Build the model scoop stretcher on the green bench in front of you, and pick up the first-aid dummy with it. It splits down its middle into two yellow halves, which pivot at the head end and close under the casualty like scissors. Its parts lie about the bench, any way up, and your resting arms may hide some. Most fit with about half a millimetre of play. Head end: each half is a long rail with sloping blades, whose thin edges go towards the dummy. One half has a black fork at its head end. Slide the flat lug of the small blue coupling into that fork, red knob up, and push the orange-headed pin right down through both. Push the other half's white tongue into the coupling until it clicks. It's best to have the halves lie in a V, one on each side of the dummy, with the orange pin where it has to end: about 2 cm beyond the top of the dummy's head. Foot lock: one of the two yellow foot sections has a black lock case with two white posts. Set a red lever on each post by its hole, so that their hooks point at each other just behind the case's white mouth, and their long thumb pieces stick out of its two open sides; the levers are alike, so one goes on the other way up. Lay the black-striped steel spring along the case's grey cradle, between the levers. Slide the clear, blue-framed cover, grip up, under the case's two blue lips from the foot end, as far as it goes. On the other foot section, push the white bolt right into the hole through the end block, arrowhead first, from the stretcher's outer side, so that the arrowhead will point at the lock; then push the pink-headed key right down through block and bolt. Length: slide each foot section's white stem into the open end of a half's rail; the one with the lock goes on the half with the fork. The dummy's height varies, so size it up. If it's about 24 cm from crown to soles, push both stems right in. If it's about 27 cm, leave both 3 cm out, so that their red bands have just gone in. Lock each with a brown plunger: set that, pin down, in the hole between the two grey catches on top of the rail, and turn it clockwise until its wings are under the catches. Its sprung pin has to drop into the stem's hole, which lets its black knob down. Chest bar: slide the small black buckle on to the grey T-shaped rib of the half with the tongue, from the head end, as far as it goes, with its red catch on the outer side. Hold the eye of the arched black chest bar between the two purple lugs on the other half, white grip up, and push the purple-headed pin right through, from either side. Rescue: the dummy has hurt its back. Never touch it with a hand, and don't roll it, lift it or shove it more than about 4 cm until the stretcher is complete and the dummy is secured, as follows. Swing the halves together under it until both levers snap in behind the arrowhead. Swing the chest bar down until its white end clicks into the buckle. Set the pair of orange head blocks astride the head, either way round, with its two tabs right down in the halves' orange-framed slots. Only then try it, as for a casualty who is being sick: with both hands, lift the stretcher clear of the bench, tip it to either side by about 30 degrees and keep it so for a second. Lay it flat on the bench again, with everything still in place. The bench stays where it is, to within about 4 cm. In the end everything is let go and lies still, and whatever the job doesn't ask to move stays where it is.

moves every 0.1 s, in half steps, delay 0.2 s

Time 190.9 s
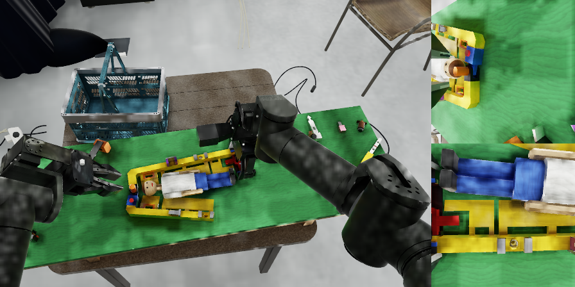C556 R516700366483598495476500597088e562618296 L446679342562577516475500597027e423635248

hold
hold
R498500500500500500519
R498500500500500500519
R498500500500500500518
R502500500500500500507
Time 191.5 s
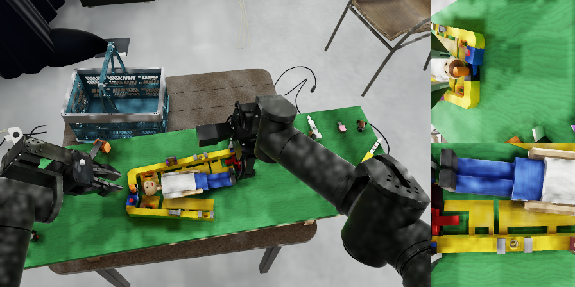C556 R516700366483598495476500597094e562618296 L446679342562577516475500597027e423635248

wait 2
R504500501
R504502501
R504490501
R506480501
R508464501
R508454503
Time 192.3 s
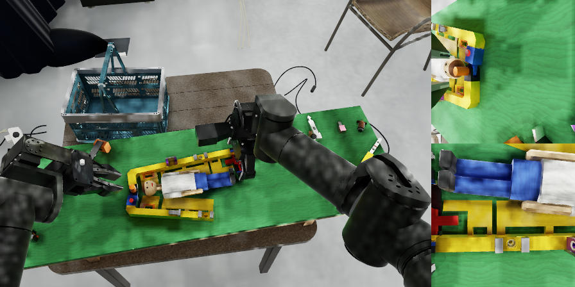C556 R516698366483598495476500597107e563618296 L446679342562577516475500597027e423635248

R505450505
R505450505
R504468503
R502488502
hold
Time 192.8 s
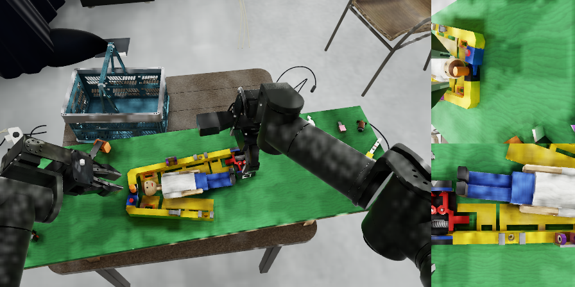C556 R517688366483598495476500597107e570616297 L446679342562577516475500597027e423635248

hold
hold
R506490503501504506495
R510482504502510512495
R515482506506520525486
R517486507509528534488
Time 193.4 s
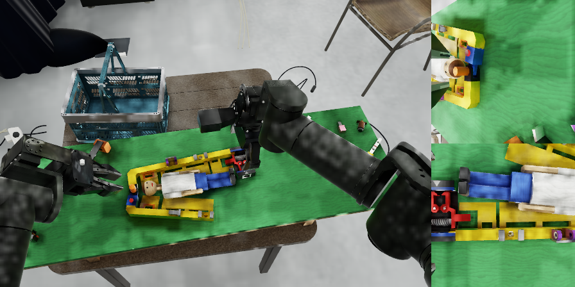C556 R518686367480598497477499597105e574617297 L446679342562577516475500597027e423635248

R531492511510538538482
R533494511509542542488
R539496512508546540482
R544498515505550535488
R546498517503552531483
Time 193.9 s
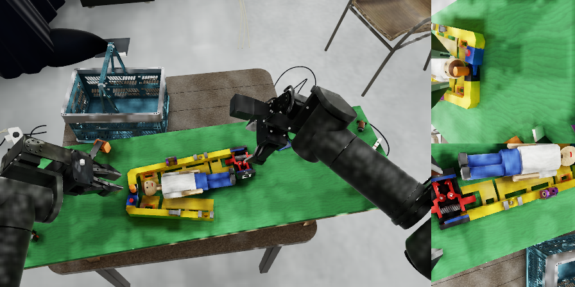C556 R524682371453587516510487599082e590626290 L446679342562577516475500597027e423635248

R550500518502556527488
R550502518500558522492
R547502520497558520500
R549500522493558517500
R551500524492558513500
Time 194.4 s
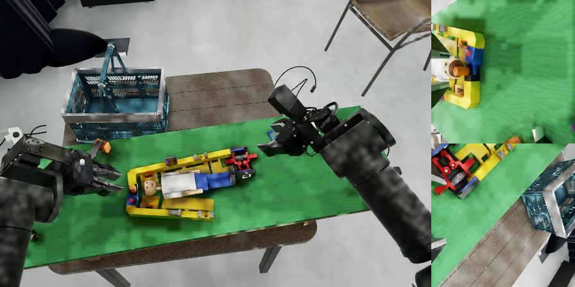C556 R537681377450574545559491580063e595638279 L446679342562577516475500597027e423635248

R543502523491554507500
R535504522489548502500
R519508519492534501500
R509510520494522501500e479488517
R502508511496510501500e498490512
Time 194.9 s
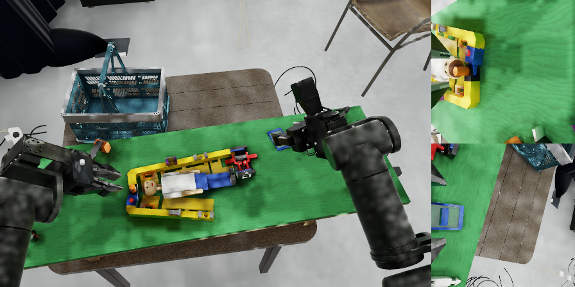C556 R549682383471575559589499545062e584643276 L446679342562577516475500597027e423635248

R505500505
hold
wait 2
R499520504500500500490
R496540510500500500490
R492548513498500500493
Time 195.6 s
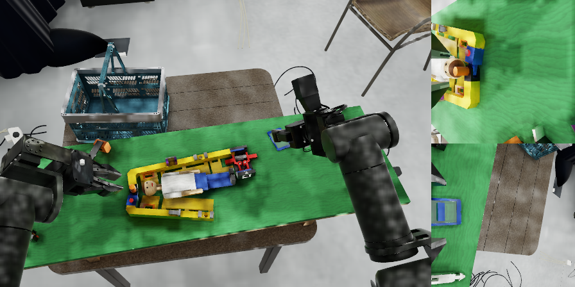C556 R549683385474576560592501539061e581642278 L446679342562577516475500597027e423635248

R487544516
R489530518e503486517
R492522515e508486515
R503510509500500498460
R498502502500500498460
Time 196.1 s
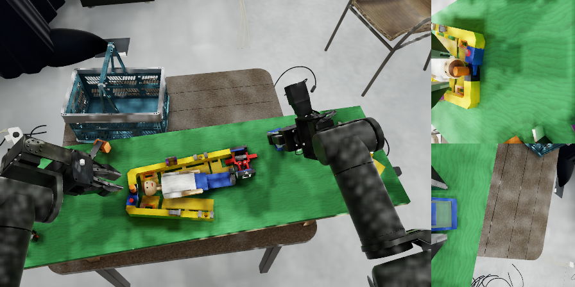C556 R547693389474576559592501539053e580640280 L446679342562577516475500597027e423635248

R498500500500500500460
R498500500500500500473
R498500500500500500473
R498500500500500500473
hold
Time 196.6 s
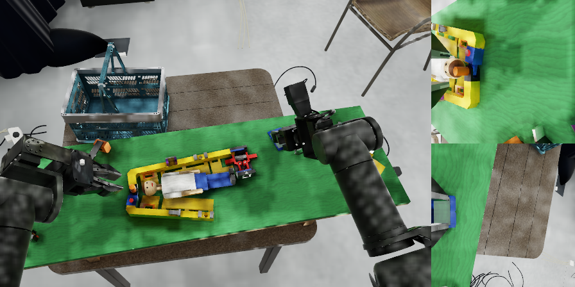C556 R547694389475576560592500538028e580640280 L446679342562577516475500597027e423635248

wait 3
R493478495502500500490
R489456490502502500490
R461448463508510503490
R439454440509516506490
R421480423509516508490e461554427
R431492426509516506490e467546426
R460520449506510503490
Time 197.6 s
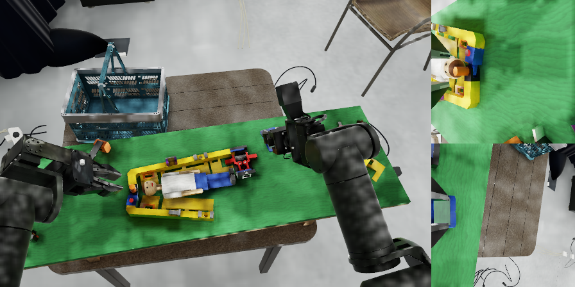C556 R538684381480573565595499531028e575645273 L446679342562577516475500597027e423635248

R472534469503504505490
R498526489
R497514493e511502496
Re510500504
R506502501
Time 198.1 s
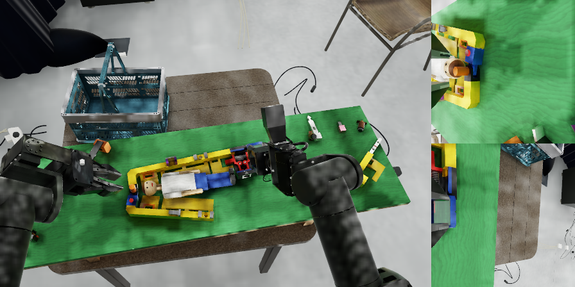C556 R530687372482570570597501524028e571652263 L446679342562577516475500597027e423635248

R504498503
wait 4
R502506500
R502510498
R503510494
R504510490e528500500
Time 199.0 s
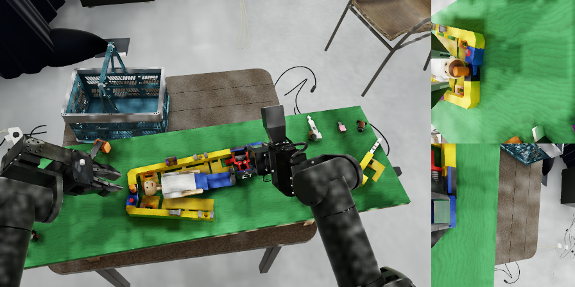C556 R531687372482569570597501524028e572652263 L446679342562577516475500597027e423635248

R501510494492500497490e525490520
R504514501485500494490
R497506506486500496490
R497506508488500498490
R497504506494500499490e511486522
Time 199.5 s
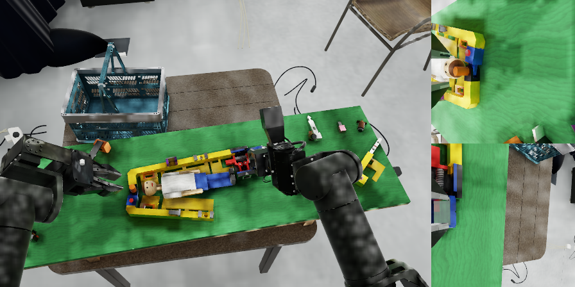C556 R531690371484574565597500524028e575650266 L446679342562577516475500597027e423635248

Re517494511
R500504500
R490502496
R487502494
R483502493e513494508
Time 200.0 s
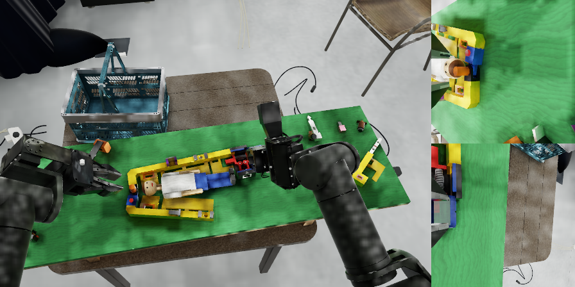C556 R531690372485576563597500524028e575648270 L446679342562577516475500597027e423635248

R488502496e517494509
R502502502
hold
hold
hold
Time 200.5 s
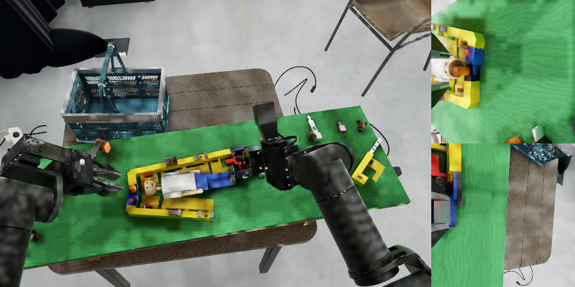C556 R528690372485577562597500524028e576647271 L446679342562577516475500597027e423635248

R488502496
R479502493
R479502493
R481502495e511494510
R483502495e516492513
R486502496
R486502496
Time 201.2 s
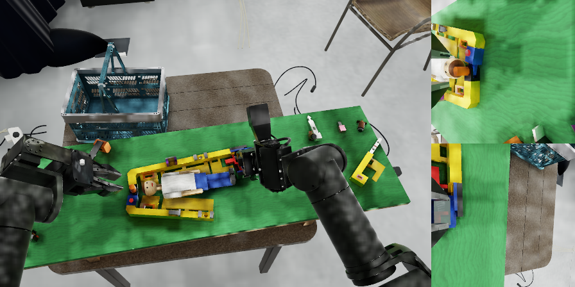C556 R524690371484577562597500524028e576647272 L446679342562577516475500597027e423635248

R485502496
R481502493e509494509
R481502493e512492512
R494502499
R496502499
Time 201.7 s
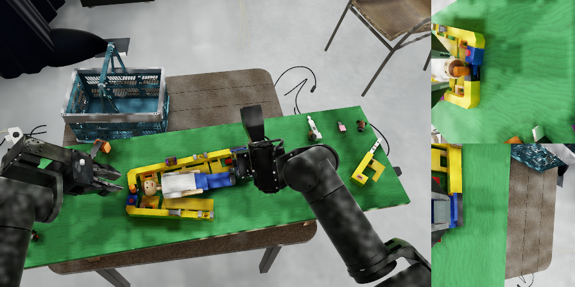C556 R521690370485577562597500524028e577646273 L446679342562577516475500597027e423635248

R498502498
R498502498
R498502498
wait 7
R498502498500498500517
R498502498500498500517
R498502498500500500515
R502498502500502500505
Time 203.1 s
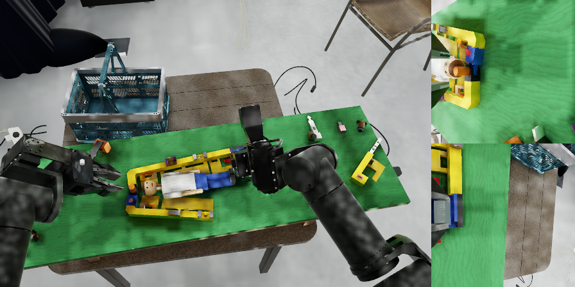C556 R520691370484577562597500524034e578645274 L446679342562577516475500597027e423635248

R503496505
R503496505
R503496505
R504486499
R507478493
R506466489
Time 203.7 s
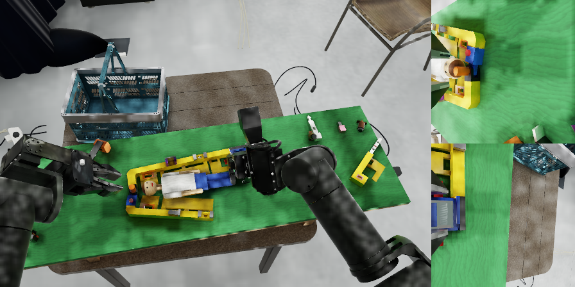C556 R520691369484577562597500524043e578645274 L446679342562577516475500597027e423635248

R506462485e522498501
R506456487e523494506
R512454490
R505468497
R504486503
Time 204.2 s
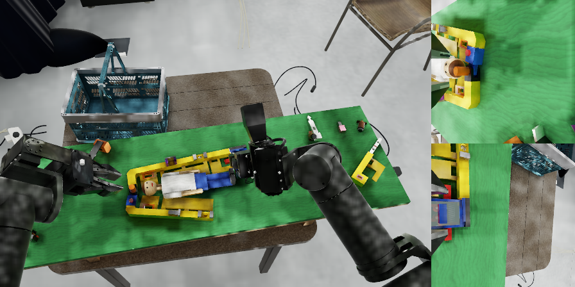C556 R521683365484577561597500524043e581645274 L446679342562577516475500597027e423635248

hold
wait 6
R508490499503492496500
R516482499505484493500
R539480508512470486507
R552484514517458480507
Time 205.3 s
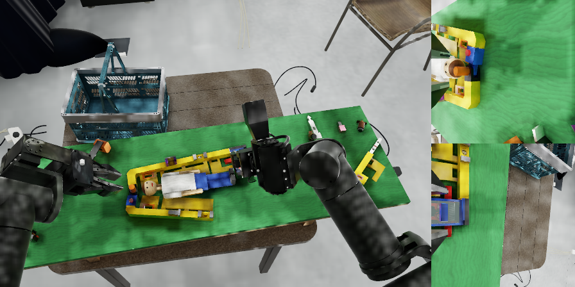C556 R522679364483577562596499528043e584644274 L446679342562577516475500597027e423635248

R579492523522452475510
R587496526523448473507
R601502528523446469509
R601504528523446471506
R603510527523446471506
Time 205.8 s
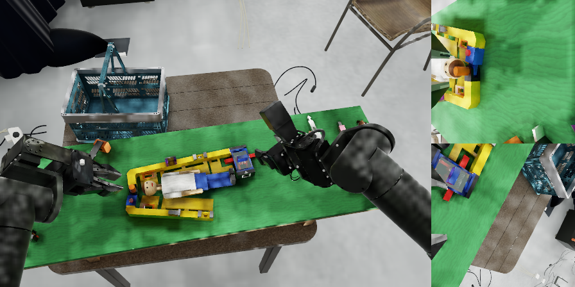C556 R538677369470570565575476561055e608631277 L446679342562577516475500597027e423635248

R603512527521446471500
R603516527521448471500
R600514530521450473500
R585518526518454475500
R571516525516458476500
